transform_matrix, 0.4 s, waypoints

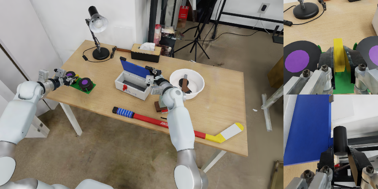R 767 -24 225, 79 57 -23, 33 -7 94, 20. L 613 410 185, 85 -16 -49, -19 -98 -1, 12. Camera 30 -184 952, 58 17 -79, 28 -96 0
right matrix: -0.518 0.327 0.790 0.767 0.820 -0.071 0.567 -0.024 0.242 0.942 -0.232 0.225; gripper: 0.020
left matrix: 0.484 -0.188 0.855 0.613 -0.098 -0.982 -0.161 0.410 0.870 -0.006 -0.494 0.185; gripper: 0.012

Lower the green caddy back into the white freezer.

right matrix: -0.518 0.327 0.791 0.767 0.821 -0.070 0.566 -0.024 0.240 0.943 -0.232 0.225; gripper: 0.000
left matrix: 0.465 -0.202 0.862 0.670 -0.103 -0.979 -0.174 0.262 0.879 -0.008 -0.476 0.195; gripper: 0.000
